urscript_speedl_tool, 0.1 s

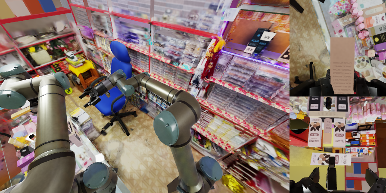R -388 551 466, -77 28 -57, 60 0 -80, 87. L -537 580 395, 0 100 -1, -87 0 -49, 38. Camera 925, 1 73 69, 100 -1 0

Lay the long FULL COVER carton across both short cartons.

speedl(in_tool([0.000, 0.000, 0.000, 0.00, 0.00, 0.00]), a=5) # right
rq_move(0) # right
speedl(in_tool([-0.038, 0.000, 0.012, -0.02, 0.03, -0.26]), a=5) # left
rq_move(145) # left
